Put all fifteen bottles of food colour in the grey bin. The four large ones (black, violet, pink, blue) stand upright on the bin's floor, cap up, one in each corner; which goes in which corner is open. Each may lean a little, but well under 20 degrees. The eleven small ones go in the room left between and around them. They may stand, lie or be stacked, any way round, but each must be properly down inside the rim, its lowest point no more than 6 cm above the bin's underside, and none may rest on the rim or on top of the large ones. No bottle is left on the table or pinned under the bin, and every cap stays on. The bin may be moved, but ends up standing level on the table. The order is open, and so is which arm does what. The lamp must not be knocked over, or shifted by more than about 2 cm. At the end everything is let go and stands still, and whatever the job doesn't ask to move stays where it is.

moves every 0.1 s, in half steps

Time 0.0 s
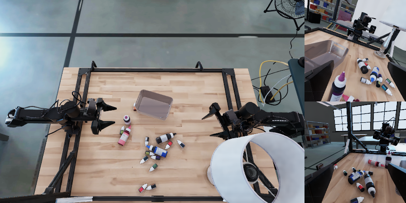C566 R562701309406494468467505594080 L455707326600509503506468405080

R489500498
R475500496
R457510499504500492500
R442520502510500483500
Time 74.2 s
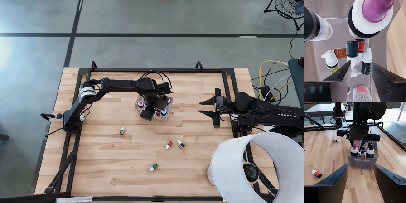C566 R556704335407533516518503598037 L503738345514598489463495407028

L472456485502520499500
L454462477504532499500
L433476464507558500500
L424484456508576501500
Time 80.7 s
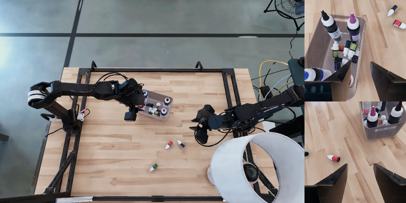C566 R546717315438577515544518588037 L486717340567574498489508401027

R470562420465548420500 L388432481490454421500
R474562423474546430500 L387440483490462431500
R479564426484544440500 L386448485490472441500
R484564450494528465500 L407468487494486465500
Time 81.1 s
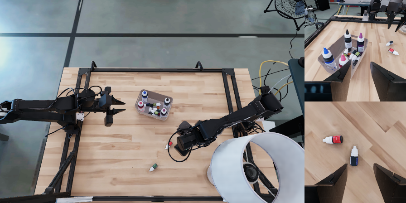C566 R541731301483598514574503567037 L464705336591538515516501401027

R487564472498514484500 L429488490496494488500
R494540492 L461496493
R497512495 L487500499
L500496500
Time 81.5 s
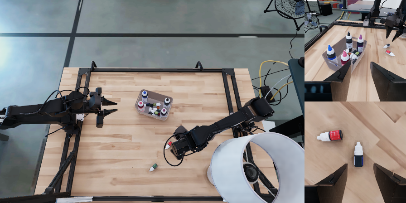C566 R540738298488598514576500565037 L457703335593534516517500401027

hold
hold
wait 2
R498518501
R498534501
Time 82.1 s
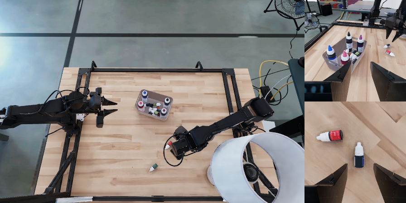C566 R539740298488598514576500565037 L457703335593534516517500401027

R497548502
R495552503500502503500
R497542502
R498530501
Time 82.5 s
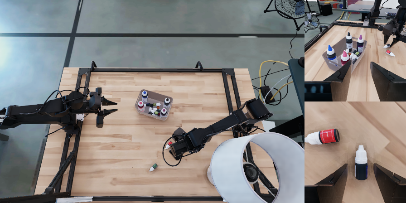C566 R539749299487598514577501564037 L457703335593534516517500401027

R498514501500500500471
R500506500500500500471
R500500500500500500481
R500500500500500500488
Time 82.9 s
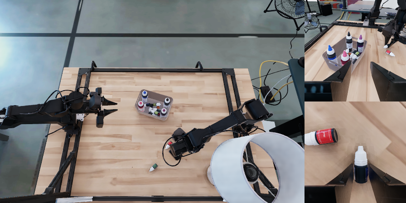C566 R539750299487598514577501564020 L457703335593534516517500401027

R500500500500500500488
R500500500500500500488
hold
R496482505
R491462509
R463440531499492498490
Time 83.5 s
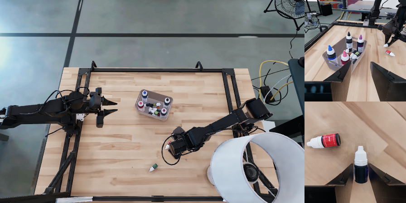C566 R537746301487598514577501564020 L457703335593534516517500401027

R441432552499486496490
R422432570499478496490
R417438577499472496490
R416444582499470496490
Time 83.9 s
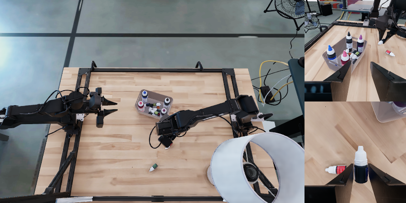C566 R522733314489599511566499576020 L457703335593534516517500401027

R416450582499468496490
R418462588500468497490
R420472594500466497490
R440502592500464500490
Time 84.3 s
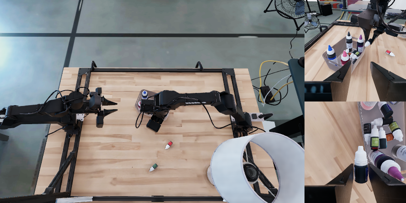C566 R506727332490599508547497588020 L457703335593534516517500401027

R458526586500466503490
R476552566502476506490
R490564551503486505490
R498554528502494503490
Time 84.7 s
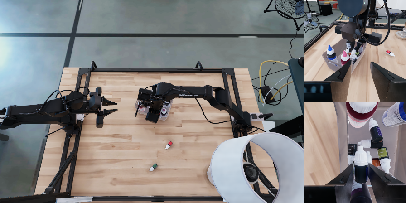C566 R502738344486599507533498594020 L457703335593534516517500401027

R499538513
R500520503500500500514
R499506498500500500507
R500500500500500500505
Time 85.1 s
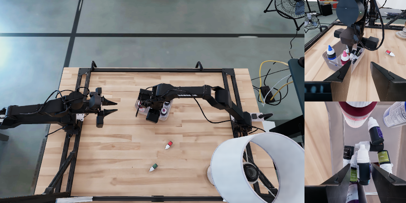C566 R502741345486599507532498595028 L457703335593534516517500401027

hold
hold
hold
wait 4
R501478492500498500500
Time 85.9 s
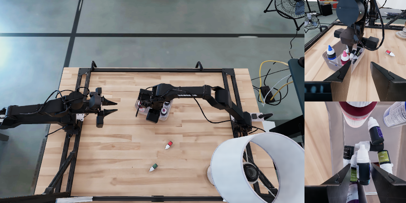C566 R502741345486599507532498595028 L457703335593534516517500401027

R503456483500494500500
R506444449499470498500
R513448419499446498500
R529464393499422498505
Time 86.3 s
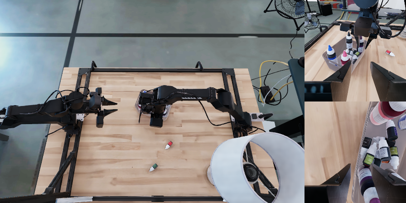C566 R505731333486599503507498600028 L457703335593534516517500401027

R541478385497410500505
R557496383498406501507
R567506381497404502505
R568518392496418505500
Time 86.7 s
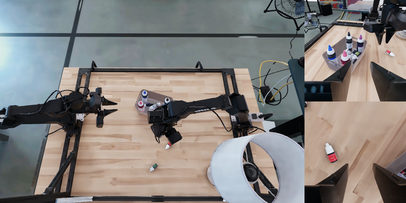C566 R517730309487599491445500584035 L457703335593534516517500401027

R565528405496434505500
R540540439498464504500
R518546467500486503500
R506530491
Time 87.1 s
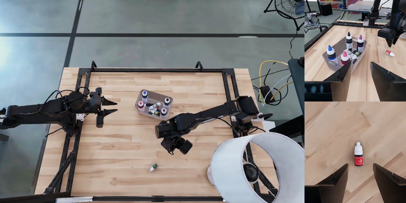C566 R525738298488598487427500569036 L457703335593534516517500401027

R502510496
hold
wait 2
R498516501
R497532500
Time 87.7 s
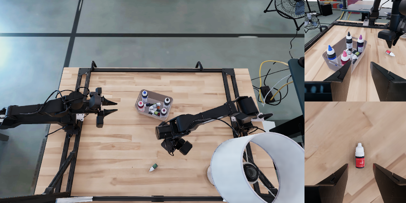C566 R525740298487598487427500569036 L457703335593534516517500401027

R497546500
R497552500
R497542500
R499532498
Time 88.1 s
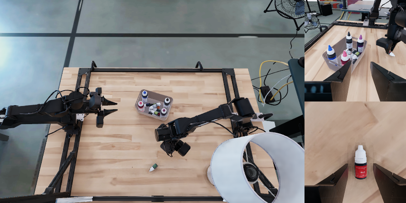C566 R524749297487598487427500569036 L457703335593534516517500401027

R499516498500498500472
R500510500500498500472
R500504500500500500483
R502504499500500497489
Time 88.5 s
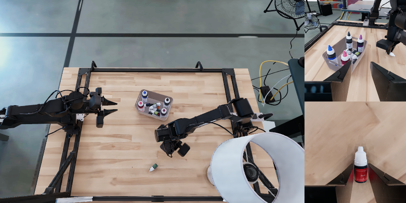C566 R524750297487598486427500568020 L457703335593534516517500401027

R501502502500500497489
R500502500500500500489
hold
hold
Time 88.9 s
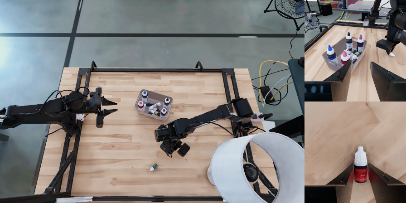C566 R524750297487598486427500568019 L457703335593534516517500401027

R503504500
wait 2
R497482507
R495462511502502499490
R475438537500518497490
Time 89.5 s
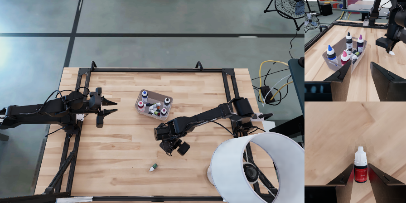C566 R523746299489599487428501570019 L457703335593534516517500401027

R457424563503532498490
R443424585505554497490
R440430592507568495490
R441442603506576498490
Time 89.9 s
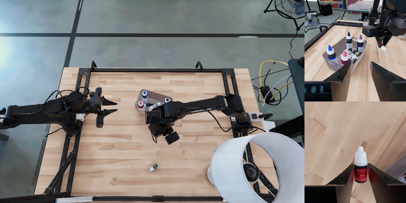C566 R512732316488599496460499592019 L457703335593534516517500401027

R446452610507578500490
R456474617507582503490
R464490622507584507490
R478516624505580511490
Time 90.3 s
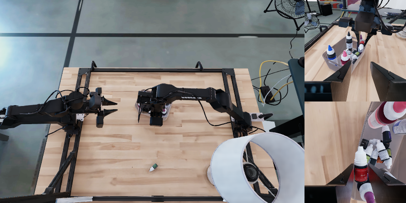C566 R502728340486599508516494599019 L457703335593534516517500401027

R488534624507576513490
R497548596504552509490
R500550572502530506490
R500544537500512503490
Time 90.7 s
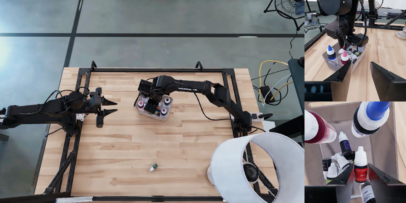C566 R502738359485598515547493588019 L457703335593534516517500401027

R497534517
R497516502501500502514
R498506501501500502508
R500498500500500503505
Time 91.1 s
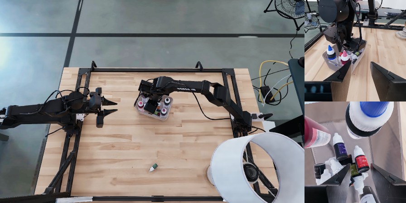C566 R502742360485598515548494588028 L457703335593534516517500401027

hold
hold
hold
hold
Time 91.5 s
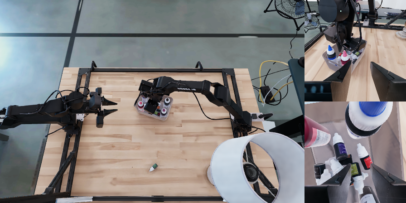C566 R502742360484598515548494588027 L457703335593534516517500401027

hold
hold
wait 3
R499480488499498498500
R498460477499496498500
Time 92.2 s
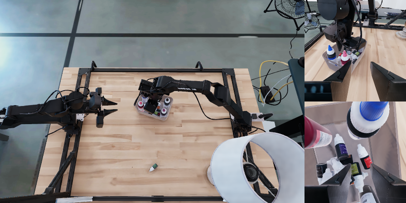C566 R501739359484598515547494588027 L457703335593534516517500401027

R492452434495478503500
R490462394491462504500
R491474367485446510500
R496482360482436516500
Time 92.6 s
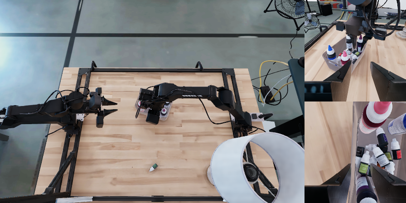C566 R500732337477597502521503598027 L457703335593534516517500401027

R503490363483434522505
R506492361487438527505
R512498359488442531507
R515502359489444533505
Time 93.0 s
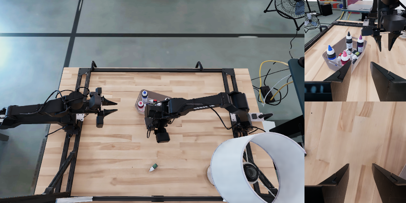C566 R502730308463590479477513596033 L457703335593534516517500401027

R517506362492444537500
R518508364493446542500
R516514368493456539500
R516522371497466534500
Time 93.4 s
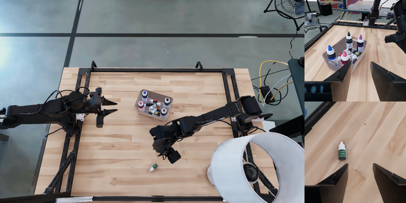C566 R506732281451577460443506582035 L457703335593534516517500401027

R507532407500480520500
R497540444500492510500
R493528480
R498510494
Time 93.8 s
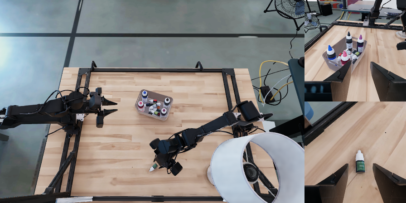C566 R506738270448573457438501578035 L457703335593534516517500401027

hold
hold
R493514497
R489530495
R487546492502498499500
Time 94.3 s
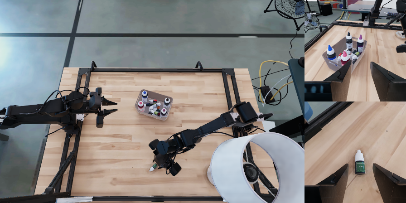C566 R505742270448574457438502578035 L457703335593534516517500401027

R486548488499496498500
R487540489
R491528494
R495514496501500502473
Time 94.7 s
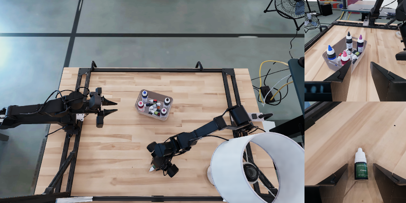C566 R503749268449574456436502577030 L457703335593534516517500401027

R498508497502500499473
R497502500500500500483
R498502501500500500489
R503504500500500500489
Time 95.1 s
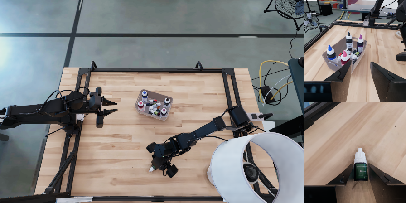C566 R503749268449573456436502577020 L457703335593534516517500401027

R501500502500500500489
R501502502
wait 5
R503482510502502499490
R504464519
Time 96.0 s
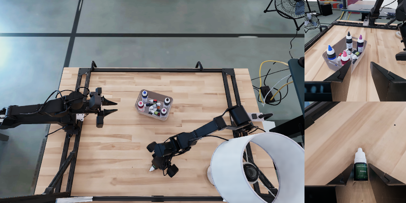C566 R503748269449574456437502577020 L457703335593534516517500401027

R503452562501510492490
R497446596502518486490
R494450620505532477490
R494456625507540473490
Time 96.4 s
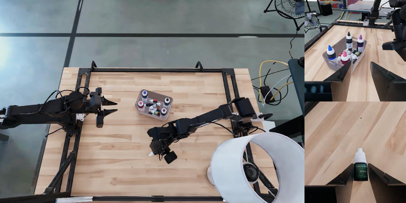C566 R502738288453581466450507586020 L457703335593534516517500401027

R494462630509546471490
R494466632510548473490
R495466631511548477490
R495472631511548477490
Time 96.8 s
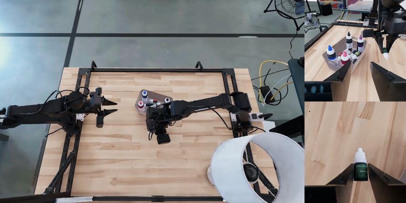C566 R501732315461591487482506598020 L457703335593534516517500401027

R495478634513550481490
R496484636514552482490
R499494636514552485490
R500502635515552487490
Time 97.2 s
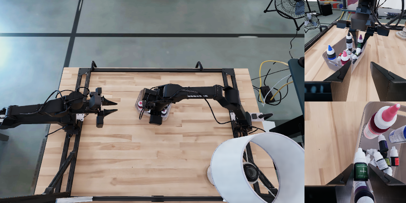C566 R500730342472595508518497598020 L457703335593534516517500401027

R503518614511538492490
R502528592508524497490
R499532550504508499490
R499532523
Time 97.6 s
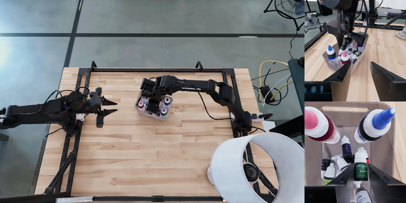C566 R500736358476596517533491594020 L457703335593534516517500401027

R498520504500500500514
R498508501500502500508
R498500501500500500505
hold
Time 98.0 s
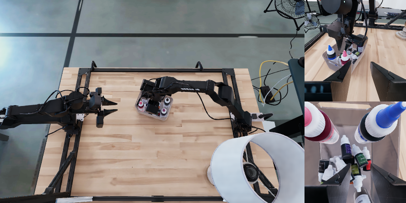C566 R500738359477596517532491594028 L457703335593534516517500401027

hold
hold
hold
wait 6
R505474497
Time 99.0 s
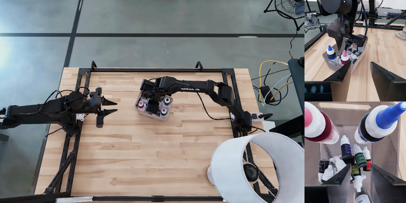C566 R500737359477596517532491594028 L457703335593534516517500401027

R512450496500500503500
R540430484502498516505
R565424473503494528505
R585424464503492539530
